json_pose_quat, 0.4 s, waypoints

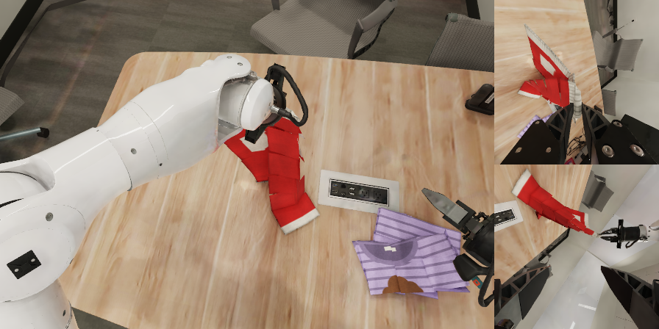R 425 -337 422, 63 73 -25, -29 52 81, 82. L 547 -20 439, 58 -22 -79, 76 -20 61, 11. Camera 90 -53 1054, 45 10 -89, 21 -98 0
{"right": {"position": [0.425, -0.337, 0.422], "rotation": [0.371, 0.048, 0.789, 0.488], "gripper": 0.082}, "left": {"position": [0.547, -0.020, 0.439], "rotation": [0.275, 0.756, 0.568, 0.173], "gripper": 0.011}}

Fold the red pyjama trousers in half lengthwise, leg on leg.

{"right": {"rotation": [0.370, 0.048, 0.788, 0.489]}, "left": {"position": [0.559, 0.059, 0.534], "rotation": [0.144, 0.763, 0.542, 0.322], "gripper": 0.000}}
